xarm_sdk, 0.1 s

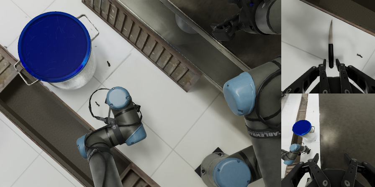R 377 -433 568, 48 -2 -88, -1 -100 2, 87. L 450 -102 18, 0 0 -100, 86 52 0, 38. Camera 282 -38 1436, 11 -11 -99, -69 -73 0
right.set_servo_cartesian([377.1, -432.5, 567.9, 178.6, -28.6, 0.3])
right.set_gripper_position(847)
left.set_servo_cartesian([449.8, -102.0, 17.8, 179.9, 0.2, 121.1])
left.set_gripper_position(370)

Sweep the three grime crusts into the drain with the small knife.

left.set_servo_cartesian([450.2, -101.0, 15.8, 179.9, 0.2, 121.0])
left.set_gripper_position(369)
